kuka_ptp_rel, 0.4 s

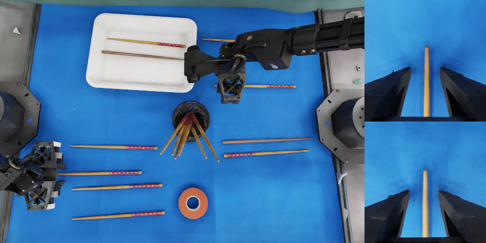R joints -19 18 27 1 46 -20, 117 -127 12, 0 -1 -100, 100 1 0, 28. L joints -42 -5 59 1 34 136, -140 307 12, -1 -1 -100, 100 3 -1, 28. Camera -133 2 665, 21 -1 -98, 2 -100 2

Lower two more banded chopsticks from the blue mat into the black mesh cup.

R: PTP_REL {A1 0.15, A2 -0.32, A3 0.27, A4 0.02, A5 -0.11, A6 0.01}
R: GRIP(0.0)
L: PTP_REL {A1 0.19, A2 -0.48, A3 0.03, A4 -0.01, A5 0.22, A6 0.09}
L: GRIP(0.0)
